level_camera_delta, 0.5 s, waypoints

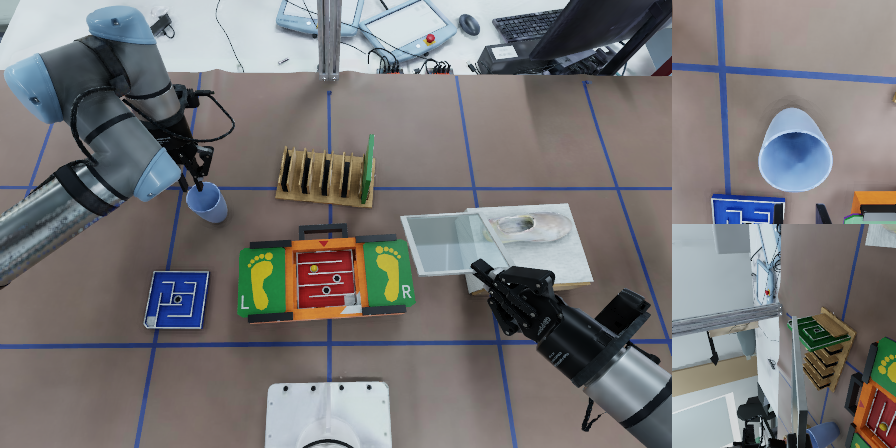R 224 484 110, -55 39 74, 2 89 -45, 6. L -294 644 327, 2 94 -34, 100 0 7, 28. Camera 820, 2 94 35, 100 -2 0

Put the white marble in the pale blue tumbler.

R500500500500500500494 L524511493497500499499
